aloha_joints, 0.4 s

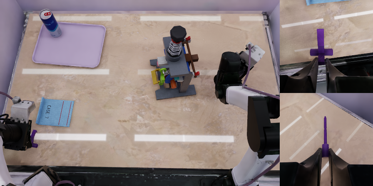R joints 4 110 53 32 48 21, 461 -392 68, 64 -70 -30, -74 -67 -2, 12. L joints 38 64 44 -61 12 47, 138 403 79, 23 -6 -97, -14 -99 3, 12. Camera 1 -10 907, 37 3 -93, 2 -100 -2
[0.667, 1.116, 0.774, -1.068, 0.209, 0.812, 0.14, 0.073, 1.927, 0.921, 0.563, 0.835, 0.361, 0.14]

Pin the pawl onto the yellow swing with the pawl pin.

[0.461, 1.060, 0.711, -0.979, 0.371, 0.674, 0.00, 0.128, 1.790, 0.996, 0.457, 1.052, 0.438, 0.00]
